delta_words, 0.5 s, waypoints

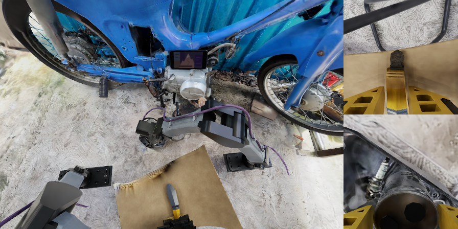R -48 735 199, -14 98 16, 77 1 64, 57. L 44 527 -122, 8 97 21, -97 12 -20, 19. Camera 810, 4 91 42, 100 -5 0

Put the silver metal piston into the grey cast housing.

R right 10 down 11 near 3 tipright 1 close 41 L right 2 down 4 near 1 ccw 1 close 19
